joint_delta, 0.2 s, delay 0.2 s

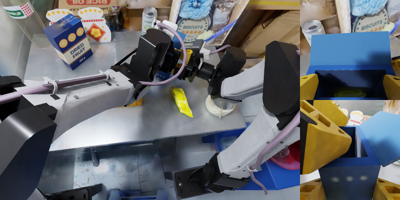R joints -19 112 38 57 -72 -16, 396 -194 110, 58 81 -8, 81 -58 0, 46. L joints -46 112 69 20 -14 -4, 416 -142 159, 80 -48 -36, -53 -85 -4, 75. Camera 59 -8 551, 40 -15 -91, -16 -98 9

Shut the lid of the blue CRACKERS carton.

R500500500500500500490 L625498581460813595482
